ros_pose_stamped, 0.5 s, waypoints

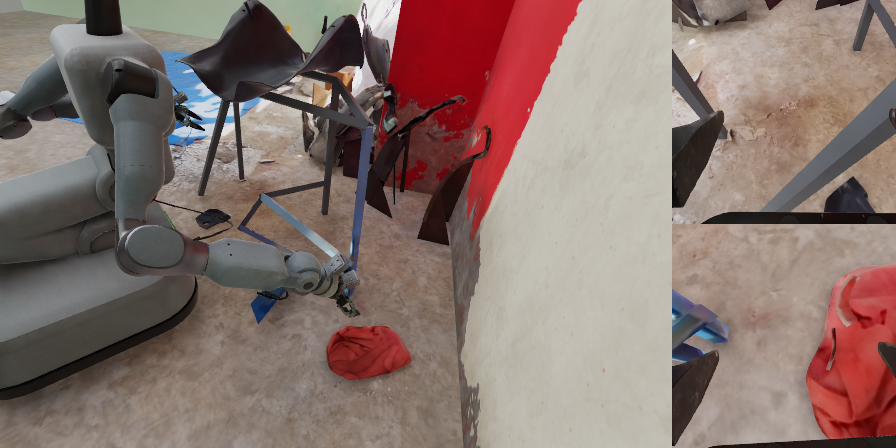R 395 -566 141, 63 -6 -77, -22 -97 -11, 101. L 305 332 397, 80 -20 -56, -26 -97 -2, 101. Camera -152 -1059 1014, 52 59 -62, 79 -61 9
right_pose: {position: {x: 0.3945, y: -0.5659, z: 0.1411}, orientation: {x: -0.934, y: 0.123, z: -0.335, w: 0.013}}
right_gripper: {position: 0.1014}
left_pose: {position: {x: 0.3053, y: 0.3325, z: 0.3971}, orientation: {x: 0.876, y: -0.118, z: 0.464, w: 0.053}}
left_gripper: {position: 0.1014}

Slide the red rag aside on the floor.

right_pose: {position: {x: 0.3875, y: -0.6714, z: 0.1165}, orientation: {x: -0.937, y: 0.179, z: -0.294, w: -0.058}}
